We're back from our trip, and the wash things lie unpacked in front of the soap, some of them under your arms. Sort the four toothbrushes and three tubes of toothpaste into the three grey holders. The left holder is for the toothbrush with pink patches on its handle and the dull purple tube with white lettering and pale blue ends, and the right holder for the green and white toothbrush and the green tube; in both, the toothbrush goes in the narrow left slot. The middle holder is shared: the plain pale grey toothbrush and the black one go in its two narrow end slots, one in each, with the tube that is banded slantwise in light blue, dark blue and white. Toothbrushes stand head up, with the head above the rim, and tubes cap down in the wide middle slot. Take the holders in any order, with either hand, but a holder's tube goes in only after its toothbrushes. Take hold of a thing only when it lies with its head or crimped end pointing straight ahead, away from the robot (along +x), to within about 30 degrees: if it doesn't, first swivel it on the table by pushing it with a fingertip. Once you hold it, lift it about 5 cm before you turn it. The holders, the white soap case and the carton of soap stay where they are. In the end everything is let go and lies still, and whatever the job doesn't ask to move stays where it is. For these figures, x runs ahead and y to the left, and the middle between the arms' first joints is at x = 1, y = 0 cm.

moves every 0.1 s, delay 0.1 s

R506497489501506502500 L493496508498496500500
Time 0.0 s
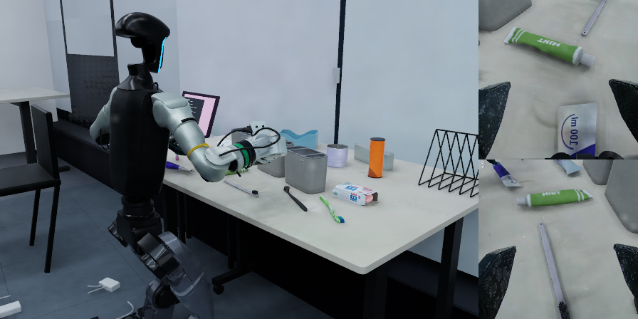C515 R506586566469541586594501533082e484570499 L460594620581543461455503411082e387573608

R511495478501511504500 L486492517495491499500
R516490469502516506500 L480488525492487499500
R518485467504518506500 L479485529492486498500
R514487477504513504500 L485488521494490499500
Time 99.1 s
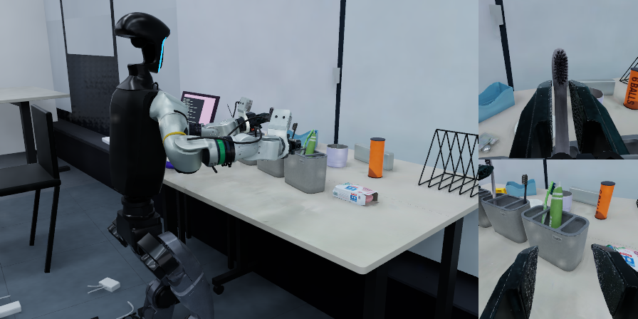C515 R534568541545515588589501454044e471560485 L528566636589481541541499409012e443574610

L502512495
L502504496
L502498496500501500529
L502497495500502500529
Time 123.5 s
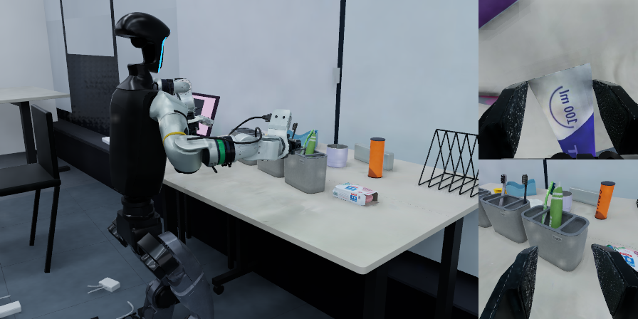C515 R534568541545515588589501454045e471560485 L457599646511599503532500405052e418541632

L502498499
L501498500
hold
hold
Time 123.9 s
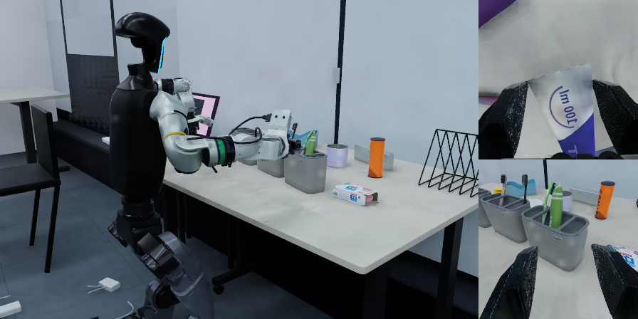C515 R534568541545515588589501454045e471560485 L458598645512599503532499405052e418540632

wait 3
L514488495501502494490
L529477491503504487490
L541467485503506481490
L547463484504507478490
L549460483504507477490
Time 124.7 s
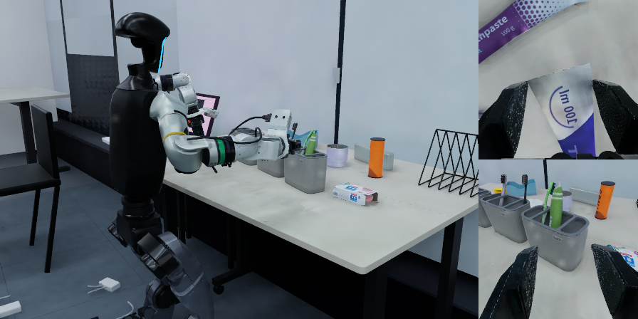C515 R534568541545515588589501454045e471560485 L469589642530595506526498403052e419539632

L550459483504507477490
L550459481503507477490
L550459481503507477490
L550459482504507477490
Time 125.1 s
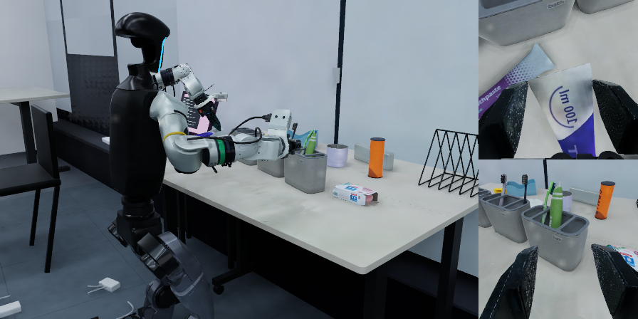C515 R534568541545515588589501454045e471560485 L486575637555583507517497402052e422538631

L551458483504507476490e520508499
L547459486505506477490e521509498
L543460489504505478490
L527472497503502486490
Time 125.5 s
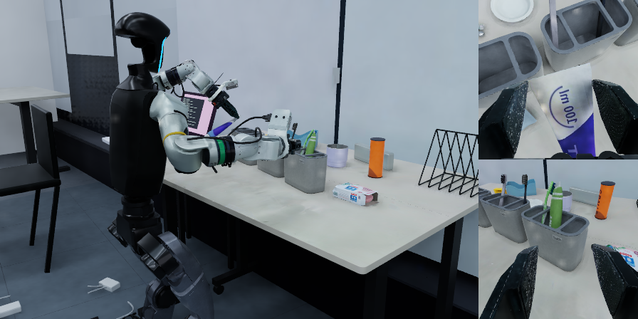C515 R534568541545515588589501454045e471560485 L502563630575567504507498400052e428539631

L514485499502501492490
L505494501501500497490
L503496499
L503497499
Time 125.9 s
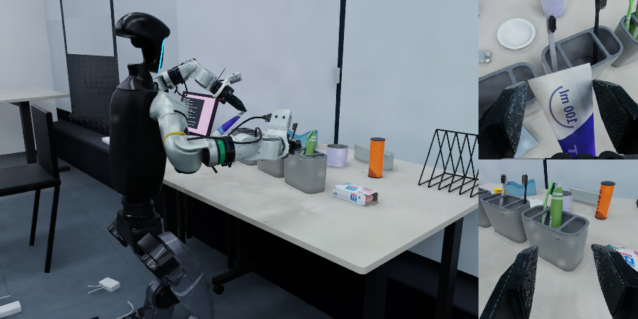C515 R534568541545515588589501454045e471560485 L505560630578562505506499400052e430539630

L503497499
L502497499
L501498500
L501498499
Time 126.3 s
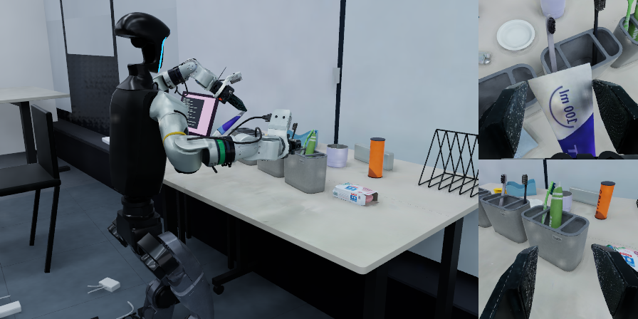C515 R534568541545515588589501454045e471560485 L505559630579562505506499400052e430539630

hold
hold
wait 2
L508492498502498494490
L517484496504497488490
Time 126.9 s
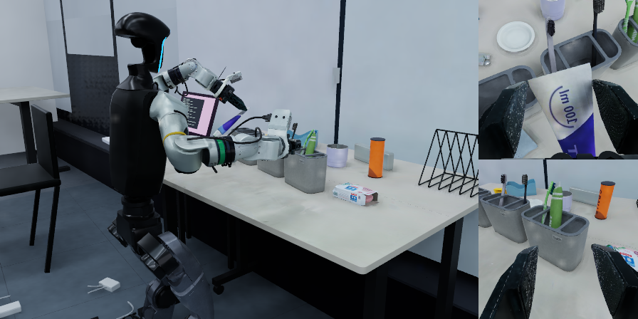C515 R534568541545515588589501454045e471560485 L506559630579560506507500400052e430540630

L525476494506496481490
L528473495508495479490
L529472496509495477490
L529473497509495477490
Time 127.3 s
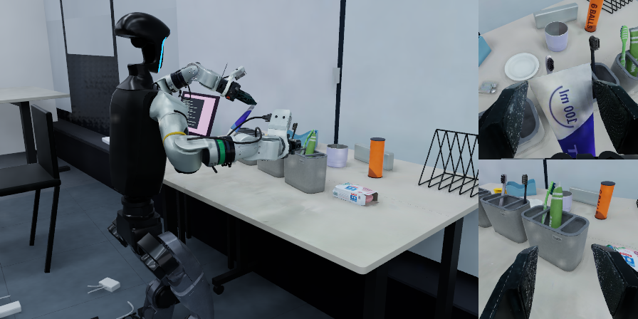C515 R534568541545515588589501454045e471560485 L515552627589543512511504401052e433542629

L529477497509494477490
L528481497510494477490
L528486498509493478490
L527488499509493479490
